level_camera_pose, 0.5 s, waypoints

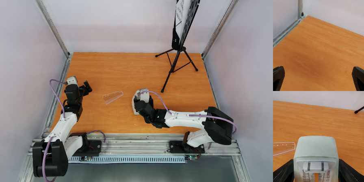R 34 779 429, -23 38 89, 97 -1 25, 54. L -338 770 502, -20 38 90, 93 -21 29, 92. Camera 942, 1 86 51, 100 -1 0
R508695357477538589597499525054 L415693376480538590593479529092

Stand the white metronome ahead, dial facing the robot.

R509695357478539589597500524080
